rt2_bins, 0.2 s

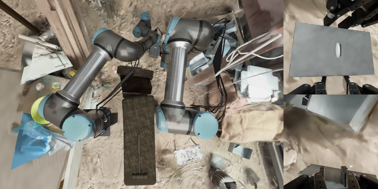R 646 -207 47, 39 2 -92, -89 26 -37, 36. L 679 -93 43, -31 -16 -94, -93 26 26, 35. Camera 77 5 1206, 11 -1 -99, -2 -100 1

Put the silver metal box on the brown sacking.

0 128 128 130 128 128 128 152 127 128 130 128 128 128 152
